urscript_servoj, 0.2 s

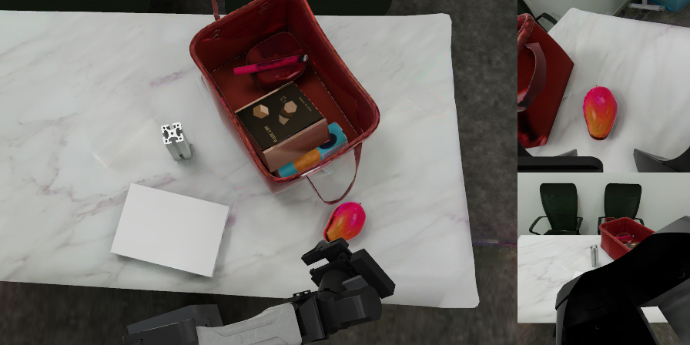R joints -94 94 57 -14 -36 -8, 69 -376 78, 55 -55 -63, -83 -41 -37, 74. Camera 29 -213 1207, 22 -7 -97, -30 -95 0
servoj([-1.6396, 1.6354, 0.9864, -0.2374, -0.6281, -0.1325])
rq_move(0)

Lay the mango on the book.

servoj([-1.6414, 1.6277, 0.9839, -0.2461, -0.6542, -0.1299])
rq_move(2)
